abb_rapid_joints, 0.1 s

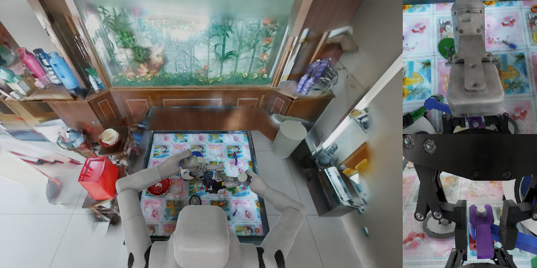R joints 65 42 -97 -77 54 -7 45, 420 -27 79, -2 87 -49, 100 2 0, 31. L joints -93 27 96 -88 -54 46 -46, 420 -41 175, -1 -48 -88, -100 1 0, 27. Camera -72 14 1237, 64 0 -77, 2 -100 1
T_ROB_R: MoveAbsJ [65.5,42.2,-96.8,-76.8,53.9,-7.4,44.8], vmax, fine, tool0;
T_ROB_R: g_MoveTo 31.0;
T_ROB_L: MoveAbsJ [-92.6,26.7,96.0,-88.4,-53.8,46.4,-45.6], vmax, fine, tool0;
T_ROB_L: g_MoveTo 26.7;

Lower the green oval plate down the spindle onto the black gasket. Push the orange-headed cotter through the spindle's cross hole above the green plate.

T_ROB_R: MoveAbsJ [65.4,43.0,-96.8,-76.7,53.9,-8.1,45.5], vmax, fine, tool0;
T_ROB_R: g_MoveTo 31.7;
T_ROB_L: g_MoveTo 27.0;
